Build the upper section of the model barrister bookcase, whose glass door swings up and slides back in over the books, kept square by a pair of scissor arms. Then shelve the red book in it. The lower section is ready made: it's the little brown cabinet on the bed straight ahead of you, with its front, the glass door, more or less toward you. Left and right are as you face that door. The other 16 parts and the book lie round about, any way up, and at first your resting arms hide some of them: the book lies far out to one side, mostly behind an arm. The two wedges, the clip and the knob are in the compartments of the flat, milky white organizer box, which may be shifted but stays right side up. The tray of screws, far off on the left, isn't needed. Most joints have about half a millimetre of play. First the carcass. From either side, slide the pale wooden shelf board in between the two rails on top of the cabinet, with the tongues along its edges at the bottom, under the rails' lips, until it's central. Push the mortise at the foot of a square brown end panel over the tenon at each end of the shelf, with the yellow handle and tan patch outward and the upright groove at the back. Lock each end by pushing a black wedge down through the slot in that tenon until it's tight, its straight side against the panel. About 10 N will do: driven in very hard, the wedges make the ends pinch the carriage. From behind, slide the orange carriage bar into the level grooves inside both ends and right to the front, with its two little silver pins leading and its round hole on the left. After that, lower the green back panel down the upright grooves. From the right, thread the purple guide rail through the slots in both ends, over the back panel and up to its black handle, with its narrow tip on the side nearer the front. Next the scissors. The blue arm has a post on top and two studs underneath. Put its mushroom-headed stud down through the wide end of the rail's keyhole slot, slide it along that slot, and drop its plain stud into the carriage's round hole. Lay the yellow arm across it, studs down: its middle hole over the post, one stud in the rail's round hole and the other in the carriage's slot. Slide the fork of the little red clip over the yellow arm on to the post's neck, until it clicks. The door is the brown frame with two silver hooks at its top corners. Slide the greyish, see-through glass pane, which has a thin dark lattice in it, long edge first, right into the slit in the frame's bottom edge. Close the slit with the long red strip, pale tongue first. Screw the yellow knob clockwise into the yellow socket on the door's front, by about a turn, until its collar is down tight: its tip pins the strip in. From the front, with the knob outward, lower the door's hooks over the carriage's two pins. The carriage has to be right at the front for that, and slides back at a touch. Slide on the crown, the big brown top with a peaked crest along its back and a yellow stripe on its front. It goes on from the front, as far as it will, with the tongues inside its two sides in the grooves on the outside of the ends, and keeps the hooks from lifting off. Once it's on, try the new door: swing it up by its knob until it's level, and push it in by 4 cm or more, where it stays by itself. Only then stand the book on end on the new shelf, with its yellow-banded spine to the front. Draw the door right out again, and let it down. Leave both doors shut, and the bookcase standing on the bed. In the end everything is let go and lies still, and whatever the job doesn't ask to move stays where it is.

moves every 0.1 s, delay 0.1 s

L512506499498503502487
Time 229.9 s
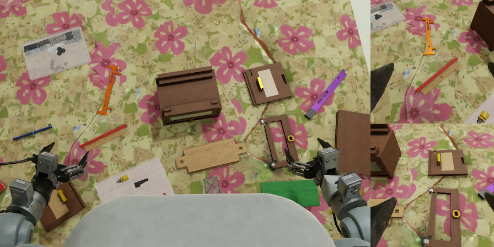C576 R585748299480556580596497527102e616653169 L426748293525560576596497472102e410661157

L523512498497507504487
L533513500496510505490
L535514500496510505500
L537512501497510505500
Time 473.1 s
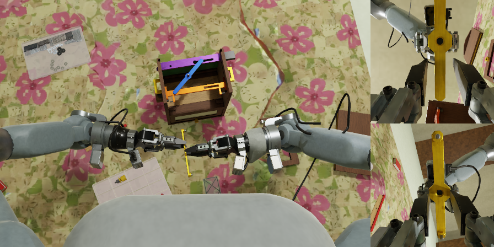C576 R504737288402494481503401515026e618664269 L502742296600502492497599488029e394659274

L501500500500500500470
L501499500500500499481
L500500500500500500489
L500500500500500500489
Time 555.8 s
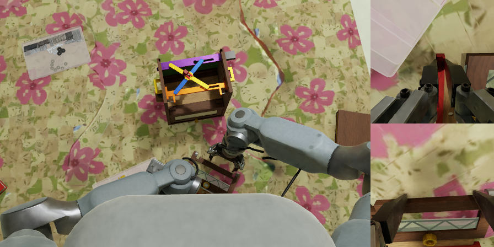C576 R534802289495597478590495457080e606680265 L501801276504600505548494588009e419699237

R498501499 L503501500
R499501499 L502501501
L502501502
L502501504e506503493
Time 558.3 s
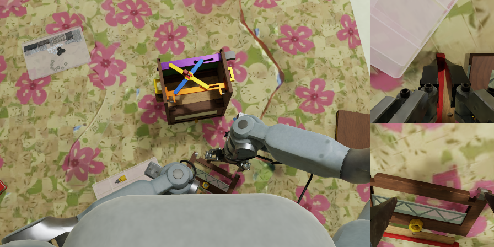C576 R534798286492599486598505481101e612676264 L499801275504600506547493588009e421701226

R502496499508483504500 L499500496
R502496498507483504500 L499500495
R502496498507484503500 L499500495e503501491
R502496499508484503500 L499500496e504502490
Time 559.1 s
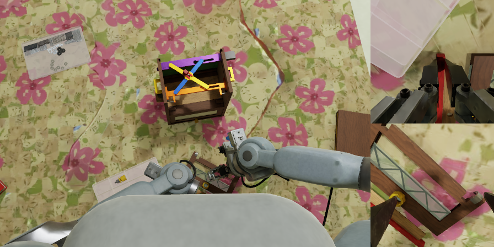C576 R535796281486599500594514533101e618670263 L499801274504600505547493588009e422702223

R502498497508484502500e504487510 L499500497
R503499497508484501500e503487512 L499500497
R502499498508483500500 L500500498e503501493
R502499498508484500500 L499500498e503501493
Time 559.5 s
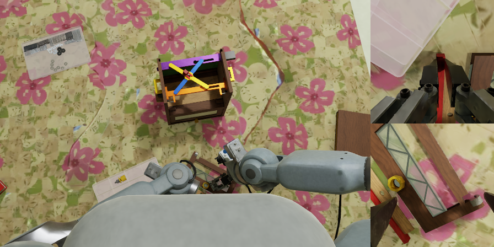C576 R535796278482598507582511556101e619667266 L499801274504600505547494588009e422702223

R502499497508484500500 L500500497
R502500497508484500500 L499500498
R501500501505491500500e499493510 L500500498
R501500501504491500500e497493512 L500500498
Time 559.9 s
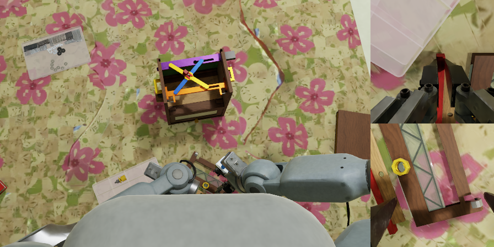C576 R535796275480597512567505574101e619665267 L499801274504600505547494588009e423702222

R501501504507486500500
R501501501505490500500
R500503502506490499500
R498503505508486499500
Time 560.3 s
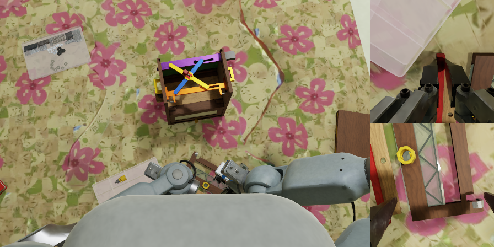C576 R535797273478596515555499584101e618664270 L499801274504600505547494588009e423702222

R500503504505491499500
R503501506502498500500
R502500508e498497506
R502500508e498497506
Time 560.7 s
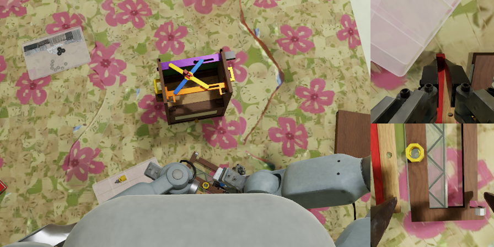C576 R534798272476596517546496589101e617664271 L499801274504600505547494588009e423702222

R502500509
R502499510
R503499510
R502500507
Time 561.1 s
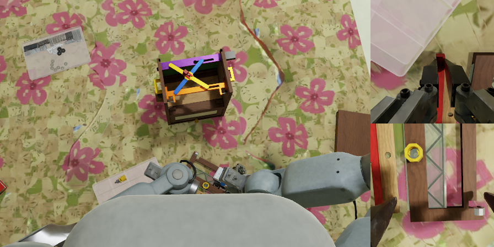C576 R534798273476595517546495589101e616663272 L499801274504600505547494588009e423702221

R501500506
R501500506
R501500505
R501500505
R501499505
R501499505
R500499504
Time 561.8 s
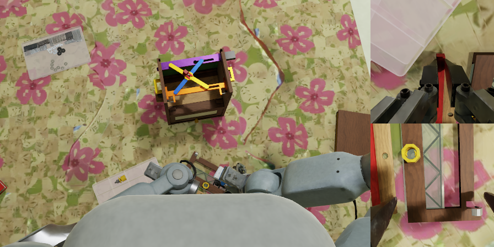C576 R535798273476595518546495589101e616663273 L499801274504600505547494588009e423702221

R500499503
R501500503
R501500503
R501500502
R500499502
R500499502
R500499502
R500499502
R500499502
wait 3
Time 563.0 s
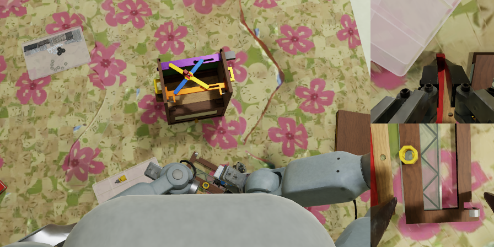C576 R535798274476595518546494588101e616663273 L499801274504600505547494588009e423702221

hold
R499504500
R497508499
R497509499
R498509498
R498507499
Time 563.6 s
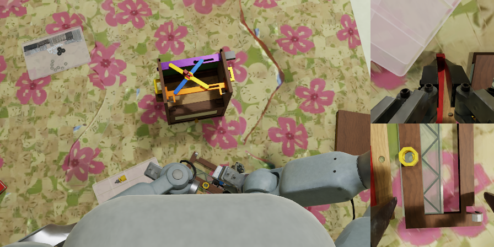C576 R534800274476595519546494588101e615665273 L499801274504600505547494588009e423702221

R498507498
R498507499
R499507499e493503505
R499505498e495502505
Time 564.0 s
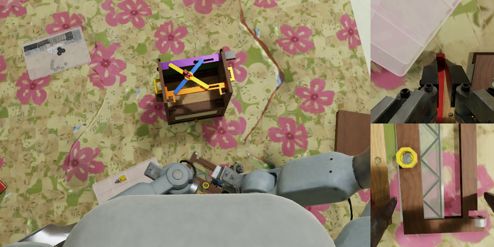C576 R533802275476595519546494588101e613666273 L499801274504600505547494588009e423702221

R501503499
R501502500500501499494
R500501500500501500494
R499501499500500500488
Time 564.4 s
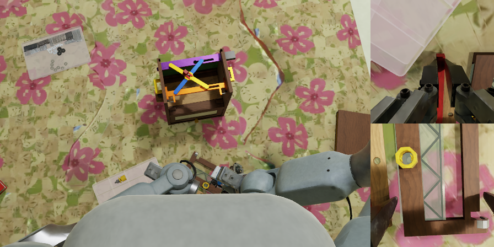C576 R533803275477595519547494588098e612667274 L499801274504600505547494588009e423702221

R500501498499500500488
R500501497499500500488
R500501498499500500488
R500501498500500500488
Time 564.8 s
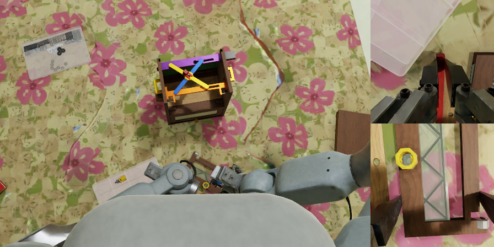C576 R533803275477595519547494588088e612667274 L499801274504600505547494588009e423702221

R500501498500500500494
R500501498499500500494
R500501498499500500494
R500501498500500500504
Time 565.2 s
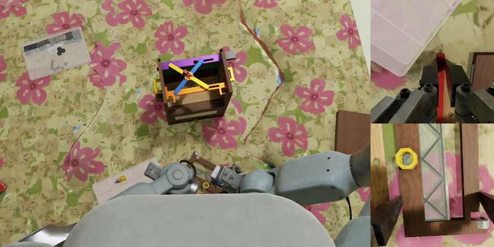C576 R533803275477595519547494588088e612667274 L499801274504600505547494588009e423702221

R500501498
R500501498
R500501498
R500501498
R500501498
R500501498
R500501498
R500501498
R500501498
R500501498
R500501498
R500501498499500500514 L500500500500500500490
R500501498499500500509
R500501498499500500506
hold
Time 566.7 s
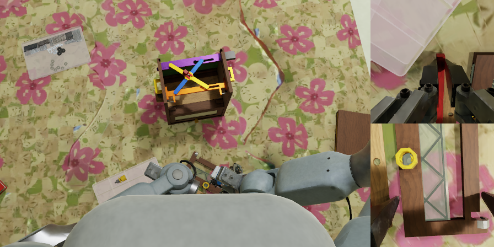C576 R533803275477595519547494588097e612667274 L499801274504600505547494588009e423702221

hold
hold
R500492500
R500483500
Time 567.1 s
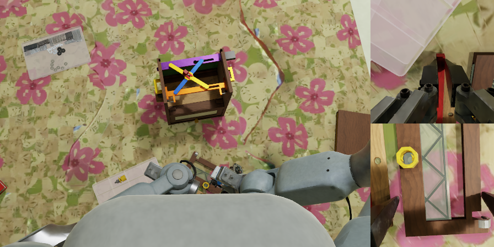C576 R533803274477596518547494588097e613666274 L499801274504600505547494588009e423702221

R496479511497500503500
R494480521494500505500
R494488535492500505460
R494498540491500506460
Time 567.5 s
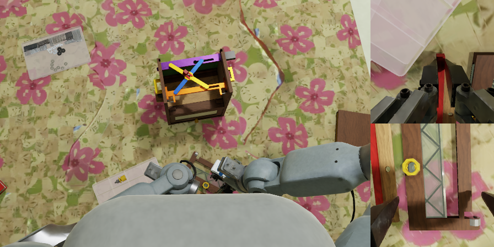C576 R531796277473596510547504588092e615661277 L499801274504600505547494588009e423702221

R496503542492501505460
R499504537493501504460
R499503529495500503460
R501502519498501501460
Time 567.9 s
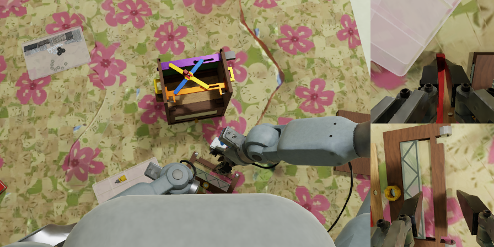C576 R528797290466594497546520587035e611658282 L499801274504600505547494588009e423702221

R501500508500501500473
R500499501500500500488
R500499501
hold
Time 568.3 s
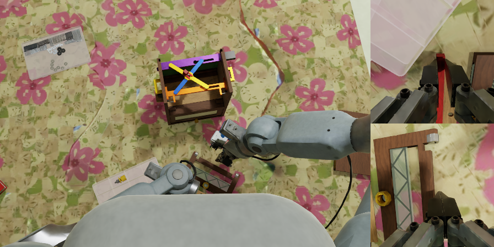C576 R529797293465594496546521586000e609658284 L499801274504600505547494588009e423702222

hold
R499504499 L501502503
R498509498 L502504506501501501492
R498512495 L502503507
R499511495 L502501506e506502500
R500508496e494502504 L500500505
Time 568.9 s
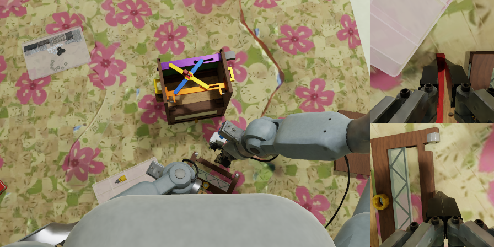C576 R528800292465594496546521586000e608660284 L500802275503600505548494587009e425703222

R499505497e495500504 L500501504
R500503498 L499501503
L500501504
L500500506
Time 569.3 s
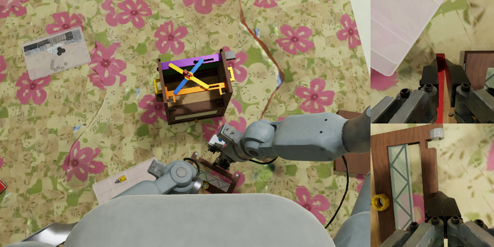C576 R527802291465594496546521586000e606660285 L501802276503600505548494587009e426703222

L500500506
L500500506
L501501505
L501501506
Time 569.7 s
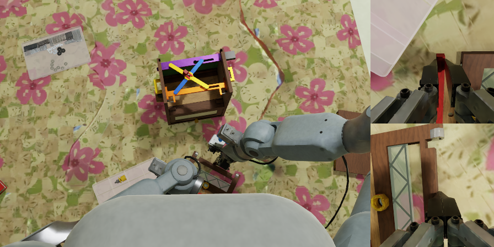C576 R527802291465594496546521586000e606661285 L502802277503600505548494587009e426703223

L500500505
L500500505
L500500505
L500500505
L500500505
L500501505
L500500505
L500500505
L500500505
L500500505
L500500505
L500500505
L500500505
L500500503
L500500501
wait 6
R501493501
R502487501
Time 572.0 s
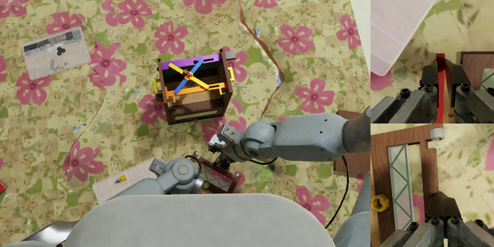C576 R527802291465594496546520586000e607660285 L502802277503600505548494587009e427703223

R496489489
R490496477
R486499468 L498500500
R482498462498499502500 L497500499
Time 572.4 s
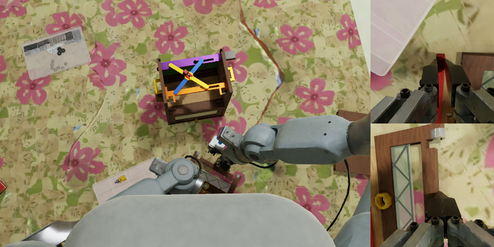C576 R528800289467594500547517586000e609659284 L501802277503600505548494587009e427703223

R481496468497499503500 L499500499
R480498472496498504500 L500500499
R479501475496498504500 L500500498
R479501478497498504500
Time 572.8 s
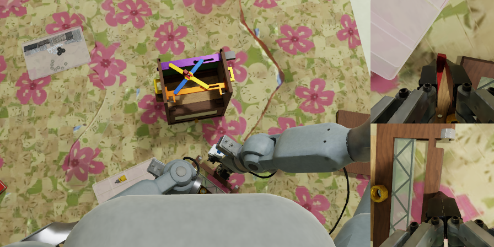C576 R528801284469595500548516586000e609661282 L500802276502600505548495587011e426703223

R480500483497499504500 L503500501
R481498484497499504500 L504500502
R481497484497499504500 L504500502
R483496485497498504500e494501505 L504500502
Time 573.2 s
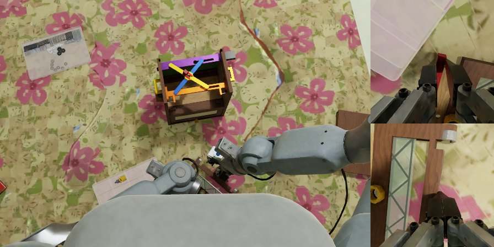C576 R527803283469595500548516586000e608662282 L499802275502600505548495587011e425703222

R484496487497498504500e494500506 L504500502
R485496489497498504500 L504500502
R486496491497499504500 L504500502
R487496493497499503500 L504500502
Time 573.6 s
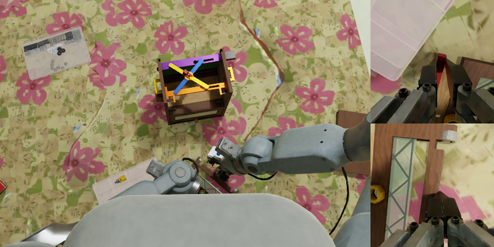C576 R527803283468595500548516586000e608662283 L499802275502600505548495587011e425703222

R488496495497499503500 L504500502
R489496496498498503500 L504500502
R491496498499499503500 L504500502
R492496500499499503500 L504500502
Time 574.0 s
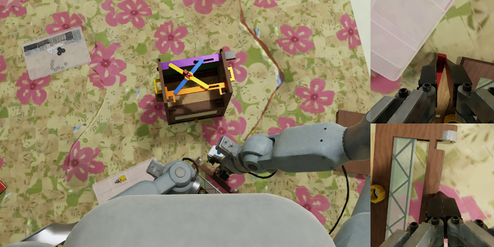C576 R527803283467594498547518586000e607661283 L499802275502600505548495587011e425703222

R493496502 L504500502
R493496501 L504500502
R492496501 L504500502
R493496501 L504500502
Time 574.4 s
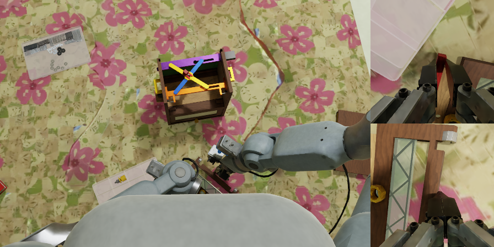C576 R527803283466594497547519586000e607661284 L499802275502600505548495587011e425703222

R493496501 L504500502
R493496500 L504500502
R493497500 L504500502
R493497500 L504500502
R493497500 L504500502
R493497500 L504500502
R493497500 L504500502
R493497500 L504500502
R493497500 L504500502
R493497500 L504500502
R495497504 L504500502
R497498507 L504500502
R499499511 L504500502
R502499514 L504500502
R505499517 L503500501
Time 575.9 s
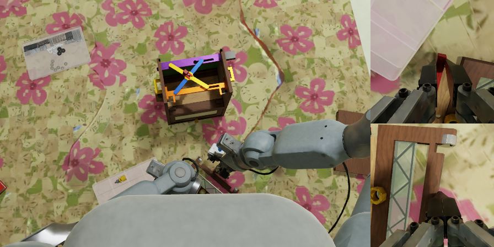C576 R527802284465594496546521586000e607661284 L500802276502600505548494587011e425703222

R506499518
R508496519
R509492519
R509484516
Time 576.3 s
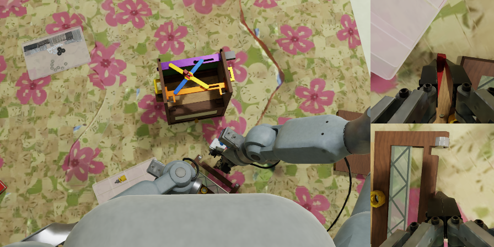C576 R528801288464593496546521586000e607659285 L500802276503600506548493587010e425703222

R506477513
R502483509
R501493508
R502498506
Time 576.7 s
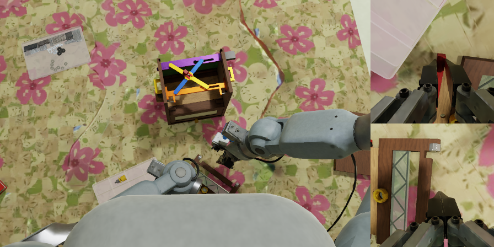C576 R529795291464593496545521587000e610655285 L500802276503600506548494587010e425703222

R503499506
R503499506
R503499506
R503499506
R503499507
R502499506
R502499504
R502500503
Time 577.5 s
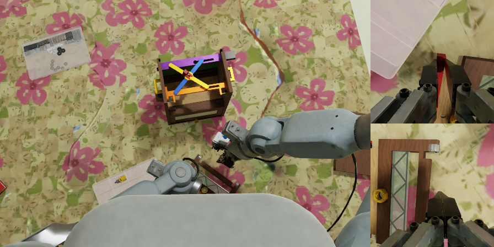C576 R529795291464593496546521586000e610655285 L500802276503600506548494587010e425703222

R501500503
R501500503
R501500503
R501500503
R501500503
R501500503
R501500503
R501500503
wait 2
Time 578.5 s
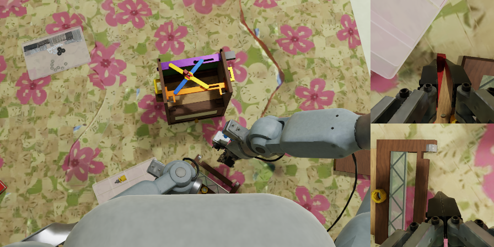C576 R530795292465593497546520586000e610655285 L500802276503600505548494587010e425703222

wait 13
R495500489500502500500
R489501478500504500500
R484502464499505500500 L500500500500503500491
R484501464498505500500 L499500500500504500491
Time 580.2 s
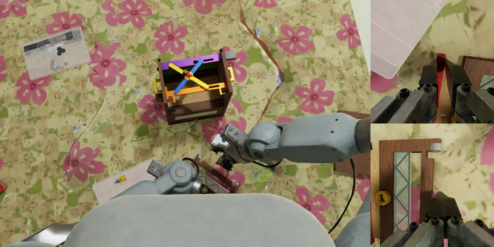C576 R528796288465594499550519585000e611656284 L501802276503600505549494587010e425703222

R485500469499505501500 L498500500500504500491
R490500481500503501500 L498500500
R493503482499502501500 L498500500500503501491
R494505486 L497500500500504501491
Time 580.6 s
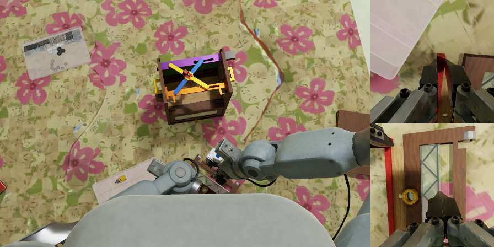C576 R524796279465594501554520582000e611660281 L501802275504600505553494585009e425703223

R493505485499502500500 L497500501500504501491
R493504487 L497500501500503501491
R495504491 L498500501501503500491
R497506495 L497501501501504500491e493497509
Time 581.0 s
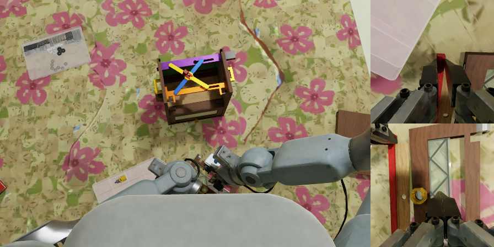C576 R522798275465594501556520580000e611663279 L501802275503600504556495582009e424703224

R499507498 L497500501500504500491e493497511
R499507497 L497500501500504501491
R499506496 L498500501
R499506496
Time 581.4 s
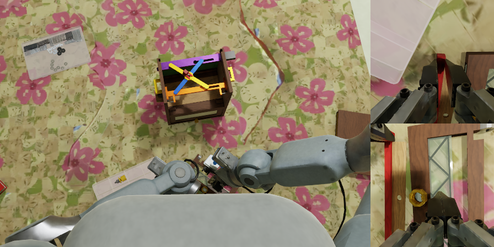C576 R522800275465594501556520580000e610664279 L500802274504600504560495580009e422702226

R499504497 L498500501
R499502497 L498500501
R500502496
R500502496
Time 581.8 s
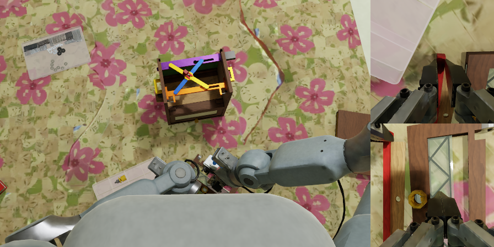C576 R522801275465594501556520580000e609665279 L500802274503600504561495579009e422702227

R500502496
R500501496
R500501496
R500502496
R500502496
R500501496
R500501496
R500502496
R500502496
R501502498
R503502500
R504501502
R506501504
R507502505
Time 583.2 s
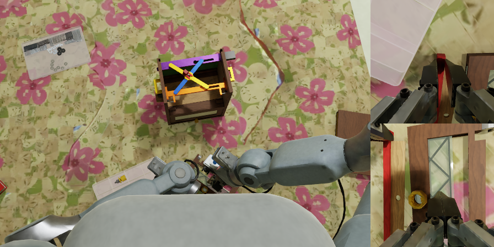C576 R522801275464593501556521580000e609664279 L500802275503600504561495579009e422702227

R507502504
R507502504
R508502505
R508502505
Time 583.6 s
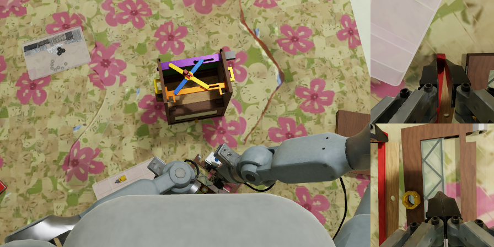C576 R523801277464593501556521580000e610664280 L500802275503600504561495579009e422702227

R508502505
R506502503
R504501501
R501500498
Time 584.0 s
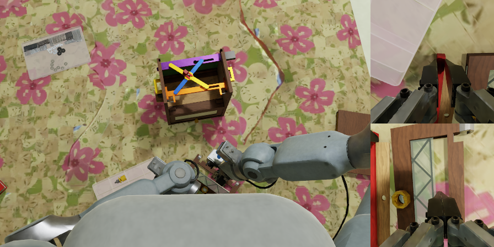C576 R525801279465594501556520580000e610663280 L500802275503600504561495579009e422702227

R501500498
R501500497
R501500497
hold
hold
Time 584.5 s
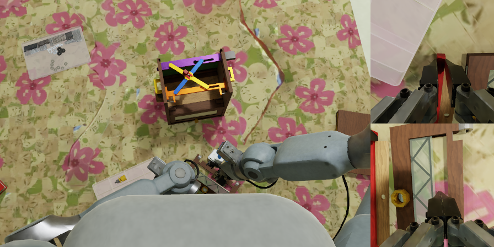C576 R525801279465594501556520580000e610663280 L500802275503600504561495579009e422702227

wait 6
R500491500
R500481501
R505485512
R509493521
